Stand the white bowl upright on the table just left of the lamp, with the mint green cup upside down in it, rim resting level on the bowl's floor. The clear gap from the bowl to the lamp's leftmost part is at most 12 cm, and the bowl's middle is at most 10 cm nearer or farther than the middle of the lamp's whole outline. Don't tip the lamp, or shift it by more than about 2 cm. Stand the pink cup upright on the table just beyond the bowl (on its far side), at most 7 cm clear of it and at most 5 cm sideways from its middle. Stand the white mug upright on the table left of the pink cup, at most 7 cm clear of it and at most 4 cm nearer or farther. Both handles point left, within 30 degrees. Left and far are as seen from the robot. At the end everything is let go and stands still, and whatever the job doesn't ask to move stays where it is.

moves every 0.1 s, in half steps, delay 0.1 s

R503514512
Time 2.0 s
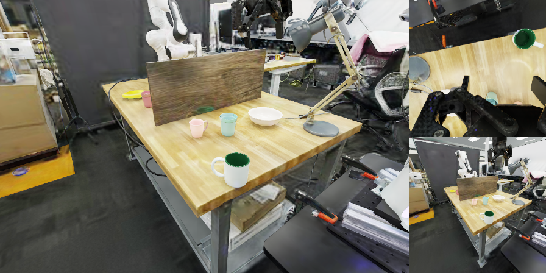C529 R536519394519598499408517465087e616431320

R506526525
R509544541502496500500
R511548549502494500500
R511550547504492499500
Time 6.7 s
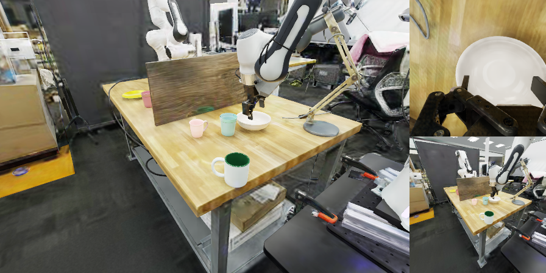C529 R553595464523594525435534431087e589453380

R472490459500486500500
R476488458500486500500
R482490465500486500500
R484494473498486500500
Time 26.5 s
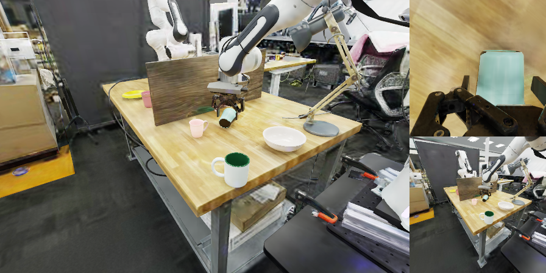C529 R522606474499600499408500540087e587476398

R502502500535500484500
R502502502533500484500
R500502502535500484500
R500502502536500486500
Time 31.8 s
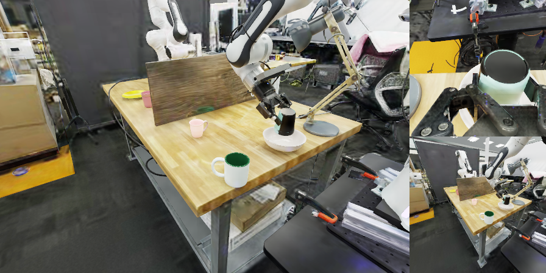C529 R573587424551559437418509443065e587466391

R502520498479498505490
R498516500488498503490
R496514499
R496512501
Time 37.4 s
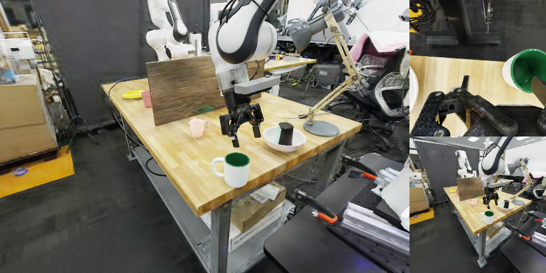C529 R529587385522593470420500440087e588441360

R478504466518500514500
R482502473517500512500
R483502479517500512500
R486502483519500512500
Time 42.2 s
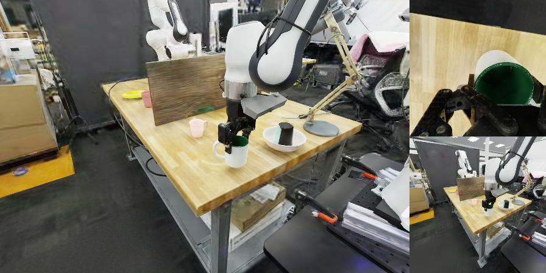C529 R522593390500600500425500434074e589440357

R503502569498486500490
R503502567498486500490
R499498568500486500490
R501500567500486500490
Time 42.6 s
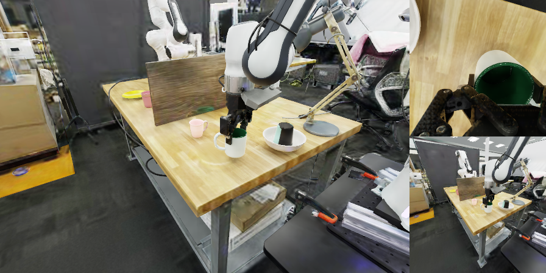C529 R523593406500600500433500426074e589442364

R501502567500488500490
R503502569498488500490
R503504567500486500490
R501502557500486500490
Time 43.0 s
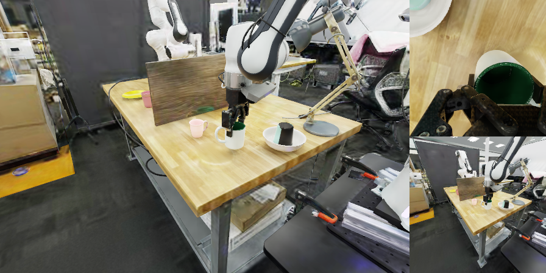C529 R524594419500600500440500420074e590445370

R499502551500486500490
R502502543498486500490
R501502541498488500490
R500504529498488500490
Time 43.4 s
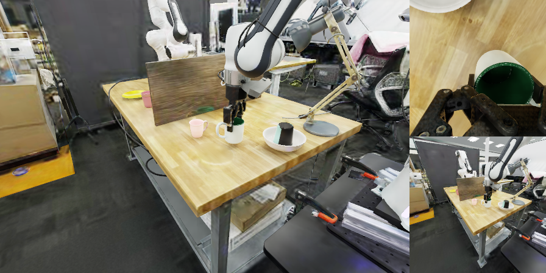C529 R524594429500600500448500414074e590448375

R498502525500486500490
R499502521500486500490
R501502520500486500490
R499506515500490500490
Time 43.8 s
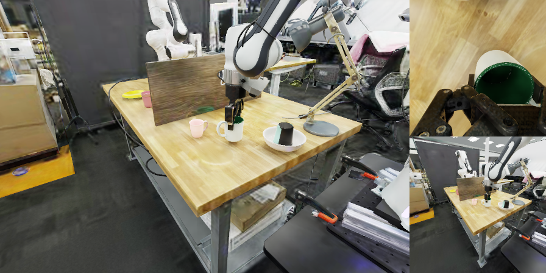C529 R525595434500600500456500410074e590450377

R499506513500492500490
R497508507
R497510505
R498512502
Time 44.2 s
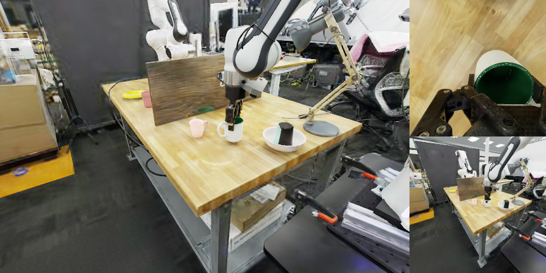C529 R525596435501600500461500408074e590451379

R497514503
R497508505
R497502505
R497498505
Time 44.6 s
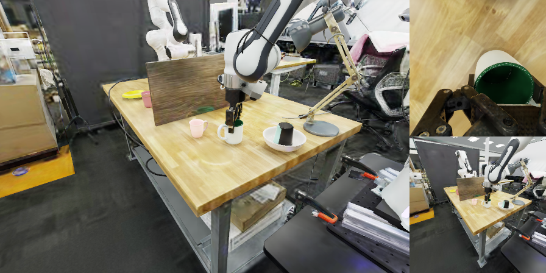C529 R525599435501600500461500408074e590453380

hold
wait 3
R500506500
R500512500
R500516500
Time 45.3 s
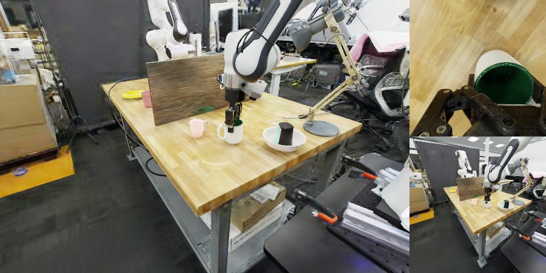C529 R525599436501600500461500408074e589453381

R498514502
R498516500
R500500500
hold
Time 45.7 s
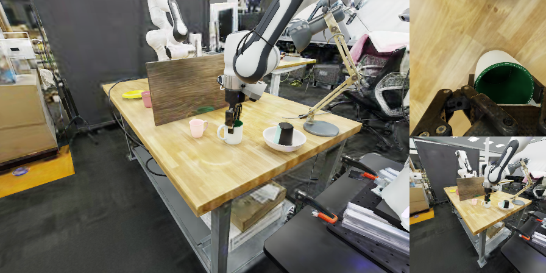C529 R525600436501600500462500408074e589453381

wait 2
R500500500500500500514
R500500500500500500513
R500482500500500500513
R500466498500500500508
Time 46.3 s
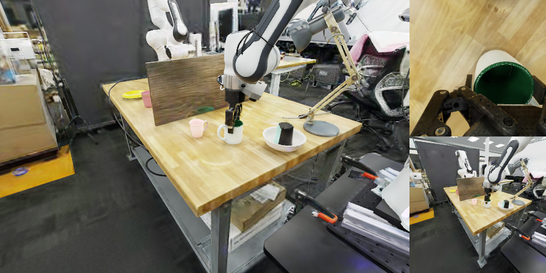C529 R525600436501600500461500408080e589453381

R482458502
R464464506
R444482515498504498500
R439494520498506498500
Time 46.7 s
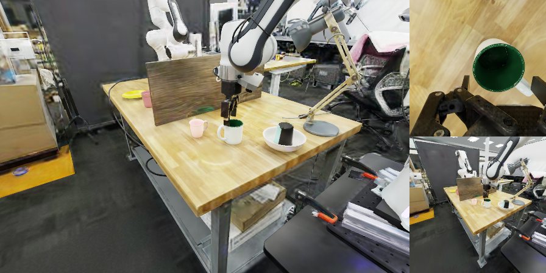C529 R519591437500600501461501408087e589451379

R435502521498506500500
R437504520500506500500
R441502520500506498500
R441502520500506498500
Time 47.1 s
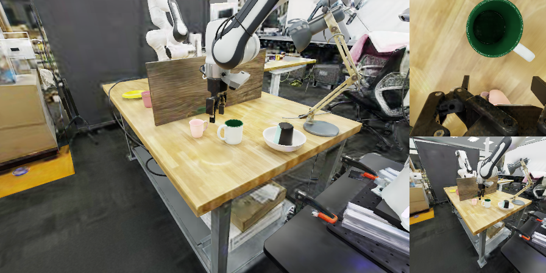C529 R507591441499600500457500410087e584457382

R447504518500506498500
R456506516500506498500
R464506512500506498500
R466504512500506500500
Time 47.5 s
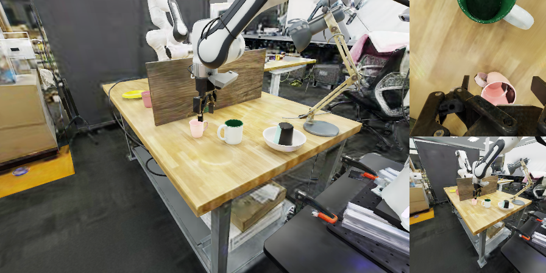C529 R497591444500600500454500411087e579462384

R474504510500506500500
R479504507500506500500
R482504504500506498500
R482506504500506498500
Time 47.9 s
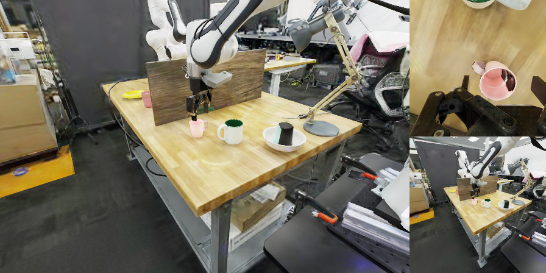C529 R491591446499600500449499414087e576466385

R485506505500506498500
R487506505500506500500
R491508504
R492510502
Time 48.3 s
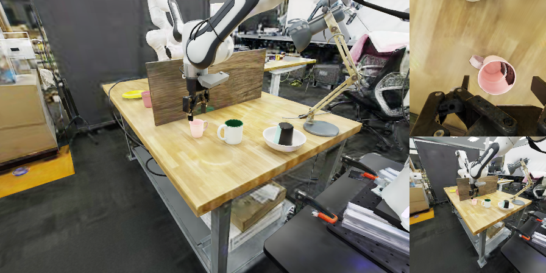C529 R488592447499600500446499416087e574468385

R494514501
R498516500
R500510500
R500506500
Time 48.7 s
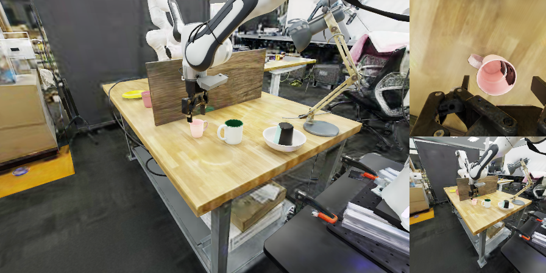C529 R487594447500600499446499416087e573470386

hold
hold
R498518502500502500493
R499530504500502500493
R497536507500500500495
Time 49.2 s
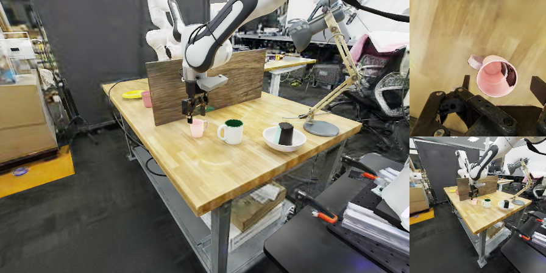C529 R487595447500600499445499417083e572471386

R497522507
R497512503
R498512500
R500518500
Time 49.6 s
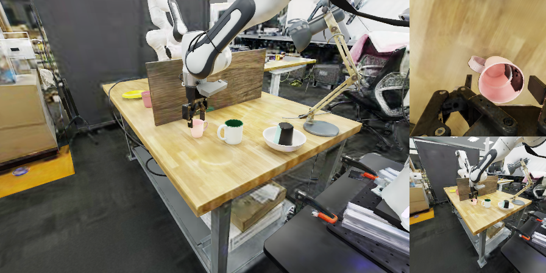C529 R487600448500600499445499417081e571474388

R498518502
R500516502
R500514500
R498510500
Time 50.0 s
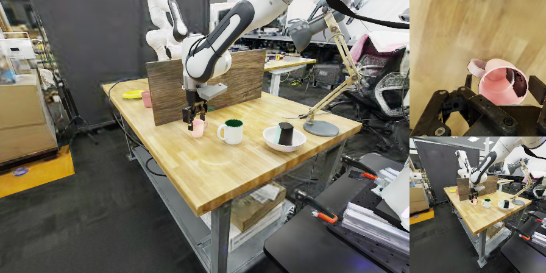C529 R487603448500600499445499416081e571476388

R498504500
hold
hold
hold
R500500500500500500460
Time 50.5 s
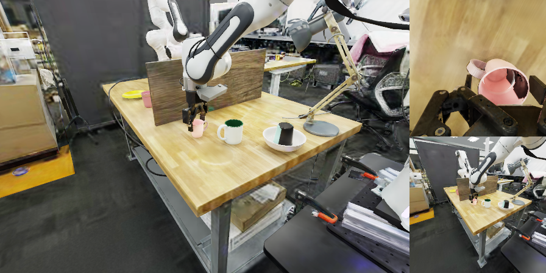C529 R487604448499600499445499416081e570476388

R500500500500500500460
R500500500500500500460
R500500500500500500460
R500482500500500500460
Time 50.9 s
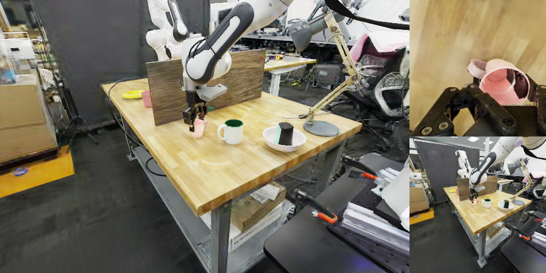C529 R487604448499600499445499416062e570476388

R502464500500500500460
R516440500500508498460
R530430497498516498490
R534438498500524500490
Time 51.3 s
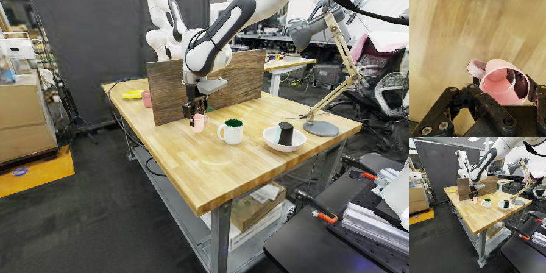C529 R488596449500600500442500419062e572472386

R532450497500532502490
R528462496500536500490
R526462498498536500490
R529462500500536500490
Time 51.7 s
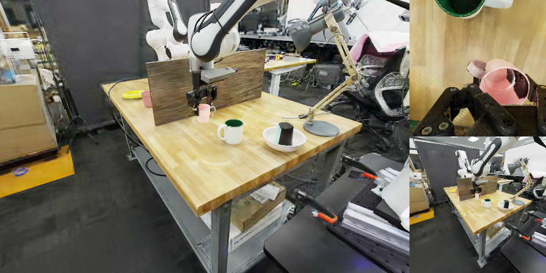C529 R495586449500600500424500435062e577463382

R532464497500538500490
R536470496500538500490
R536474498500536500490
R541478499500536500490
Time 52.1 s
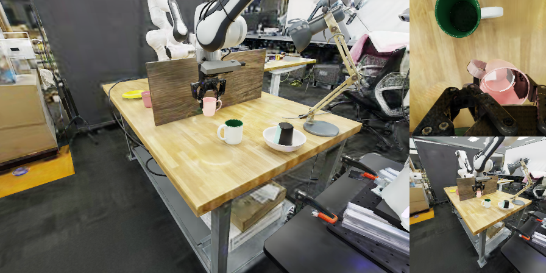C529 R501579449500600500409500459062e580456378

R541480499500538500490
R543482498500538502490
R543486498500536502490
R545492498500536502490
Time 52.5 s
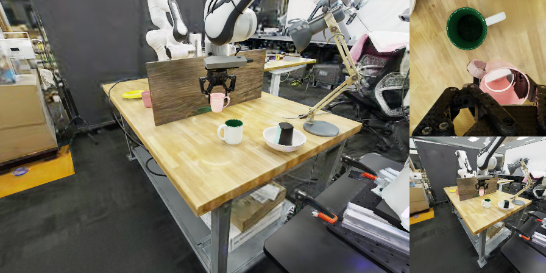C529 R509576450500600500402500482062e583452375

R545494500500538500490
R545498500500538500490
R545500498500536500490
R545504498500536502490
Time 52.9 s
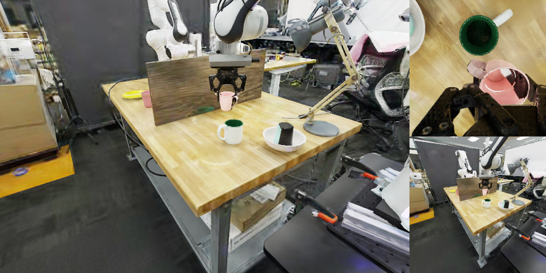C529 R520575450500600500401500514062e586448372

R545506500500536502490
R543510500500536500490
R541512499500538500490
R539516499502538500490
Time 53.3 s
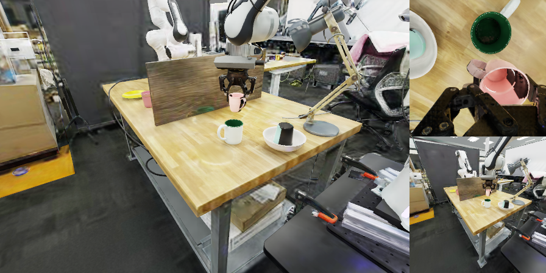C529 R529576451500600500409500541062e589446371

R539520499502536502490
R534524498500536502490
R533528499500536502490
R529532500500538500490
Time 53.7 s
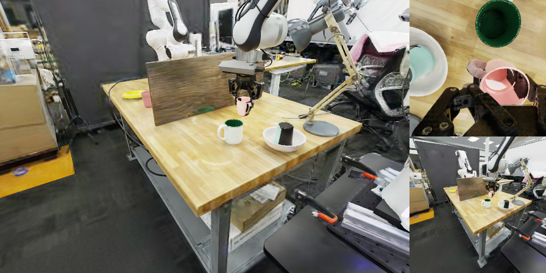C529 R537581451500600500423500564062e589446371

R525536501500538500490
R519536502500536500490
R519530502502536500490
R516526500502536500490
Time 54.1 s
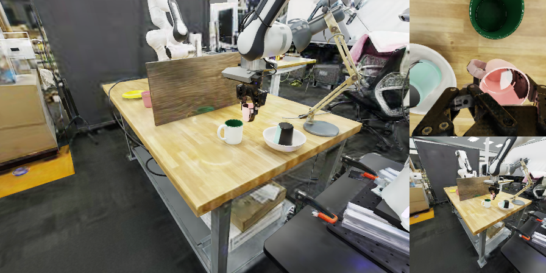C529 R543588451501600500444500583062e588448373

R514524499500538502490
R512522499500538502490
R511522502500536500490
R506518501502536500490
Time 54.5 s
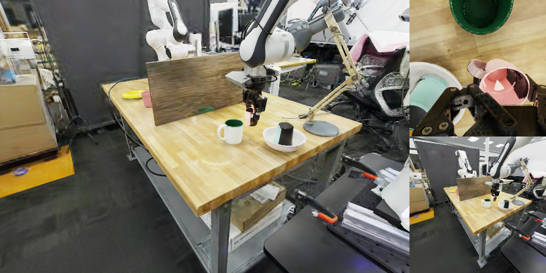C529 R546593451500600500470500595062e586449374

R504516501500538500490
R508514500500538500490
R508512498500536500490
R502510500502536502490
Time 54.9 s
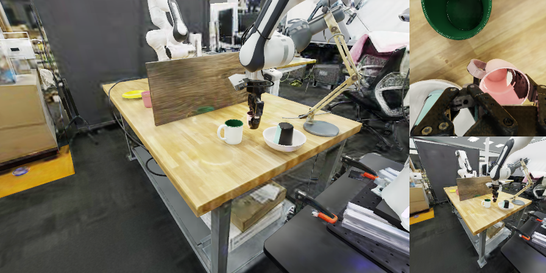C529 R548596451501600500494500600062e584451374

R502510500502536502490
R504512499500528500490
R504512501500522500490
R498512502500512500490
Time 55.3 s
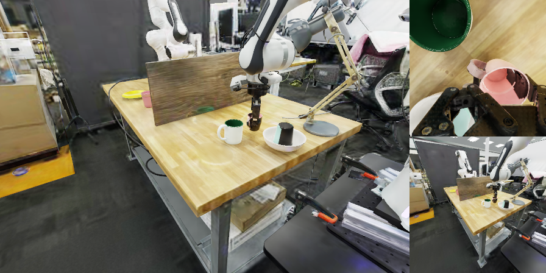C529 R549598451501600501519499598062e582452374

R498514500
R498516500
R500514502
R498508502
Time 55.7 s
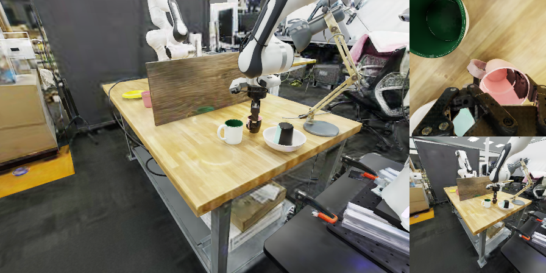C529 R549601451501600501524499597062e581453375

hold
hold
hold
hold
R500506500
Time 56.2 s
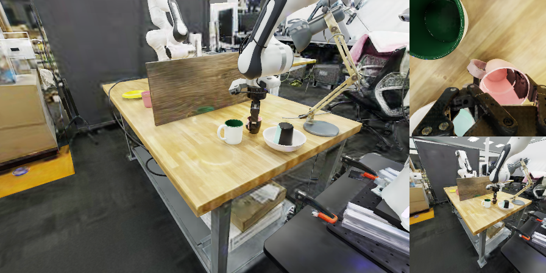C529 R549602451501600501524499597062e581454376

R500512500
R500516500
R498514500
R498510500
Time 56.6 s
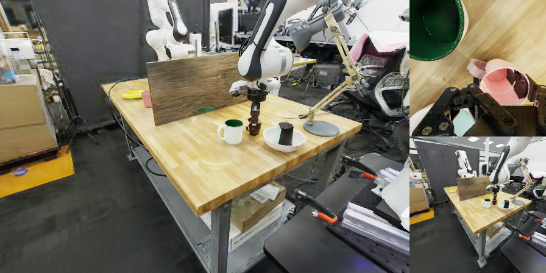C529 R549604451501600501524499597062e580455377

R500514500
R500500500
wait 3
R500500500500500500525
R500500500500500500525
R500482500500500500525
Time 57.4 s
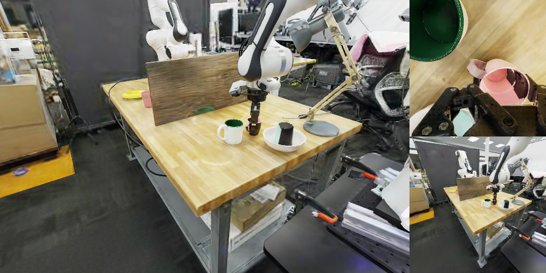C529 R549604451501600501524499597066e580455377

R500466500500500500519
R502434498500500500509
R503416495
R503418495
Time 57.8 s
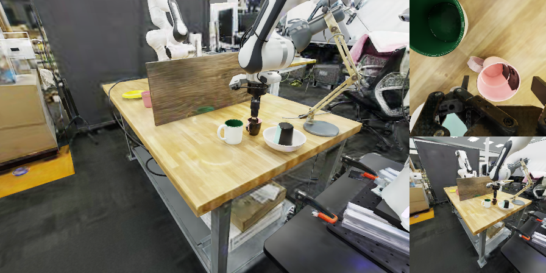C529 R548598451500600501524499597087e582452374

R503430495
R503458497
R503474497
R503490497
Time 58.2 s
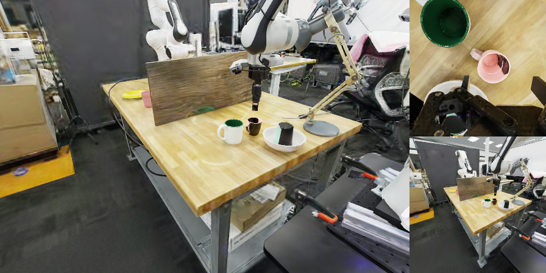C529 R548583451500600501524499597087e588445367

R503496497
R503498497
hold
hold
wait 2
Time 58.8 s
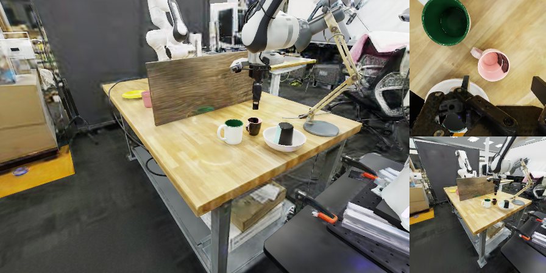C529 R549582451500600501524499597087e588444367

hold
hold
hold
hold
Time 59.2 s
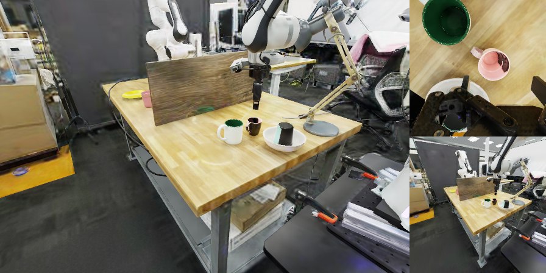C529 R549582451500600501524499597087e588444366

hold
hold
hold
hold
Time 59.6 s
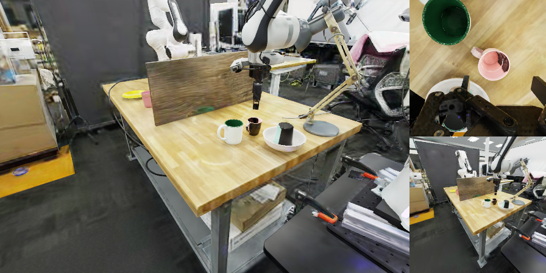C529 R549582451500600501524499597087e588444366

hold
hold
hold
hold
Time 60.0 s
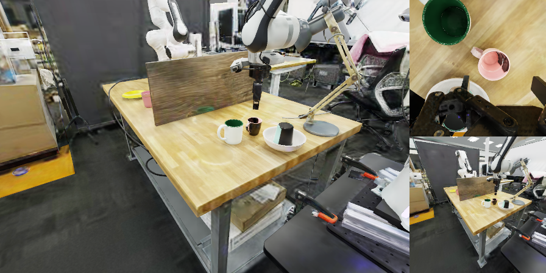C529 R549582451500600501524499597087e588444366

done
